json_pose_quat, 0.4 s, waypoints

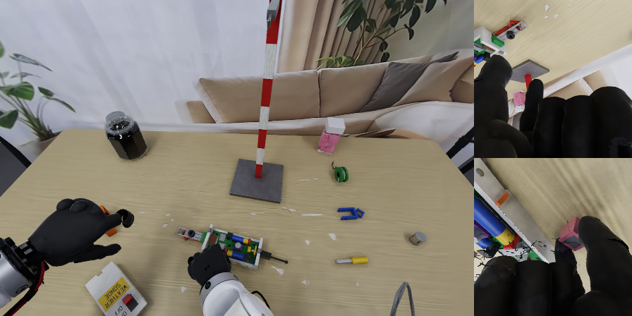R 315 61 15, -6 25 -97, -97 -24 0, 20, tips 12 -133 201, 20 -152 190, -4 -128 129, 4 -129 100, 23 -132 101. L 342 231 197, 9 -41 -91, 95 -25 21, 30, tips -17 140 196, -4 172 188, -21 139 96, -6 135 87, 10 128 81. Camera 161 -12 621, 68 1 -74, 0 -100 -1
{"right": {"position": [0.315, 0.061, 0.015], "rotation": [0.081, -0.782, 0.609, 0.100], "gripper": 0.020, "thumb": [0.012, -0.133, 0.201], "index": [0.020, -0.152, 0.190], "middle": [-0.004, -0.128, 0.129], "ring": [0.004, -0.129, 0.100], "little": [0.023, -0.132, 0.101]}, "left": {"position": [0.342, 0.231, 0.197], "rotation": [0.197, 0.785, 0.581, -0.089], "gripper": 0.030, "thumb": [-0.017, 0.140, 0.196], "index": [-0.004, 0.172, 0.188], "middle": [-0.021, 0.139, 0.096], "ring": [-0.006, 0.135, 0.087], "little": [0.010, 0.128, 0.081]}}

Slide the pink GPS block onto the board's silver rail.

{"right": {"rotation": [0.081, -0.782, 0.610, 0.100], "gripper": 0.031, "thumb": [0.012, -0.134, 0.201], "index": [0.020, -0.153, 0.190]}, "left": {"position": [0.339, 0.225, 0.190], "rotation": [0.190, 0.802, 0.562, -0.074]}}
